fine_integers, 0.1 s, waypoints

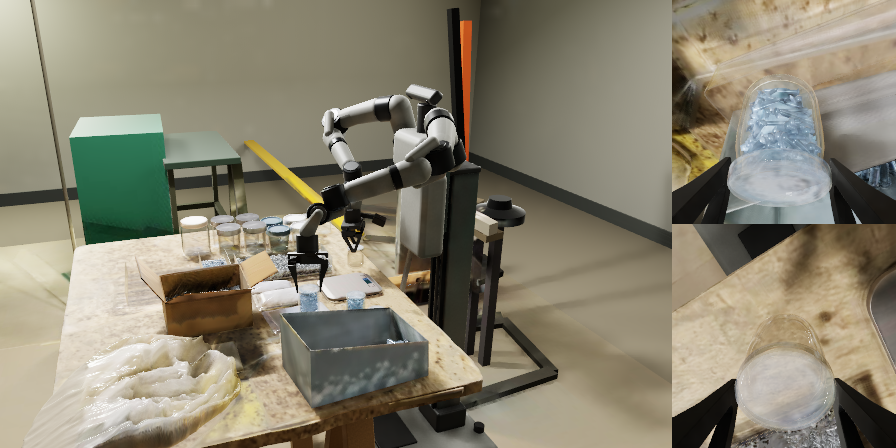R 221 -17 78, -7 4 -100, 50 87 0, 54. L 510 385 157, 9 32 -94, -96 27 0, 55. Camera 917 1698 831, -32 -88 -34, -94 34 0
22149,-1666,7790,-7924,-29545,-307,5447,51005,38544,15745,-17273,22795,2974,5452

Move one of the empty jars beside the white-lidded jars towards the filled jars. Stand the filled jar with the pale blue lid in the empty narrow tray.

22208,-1623,7158,-7695,-29634,-277,4324,52005,39178,15760,-16967,22876,2916,4357
